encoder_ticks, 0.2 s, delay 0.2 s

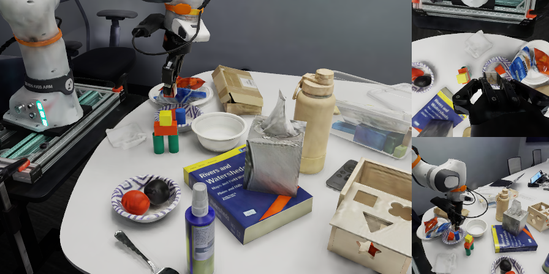R joints 25 -11 -13 -157 0 135 7, 318 79 150, -23 -1 -97, -8 100 1, 31. Camera 689 -820 577, -24 82 -52, 96 28 0
2328,1924,1906,257,2046,3580,2132,31

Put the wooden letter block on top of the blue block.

2334,2002,1917,304,2148,3605,2299,0
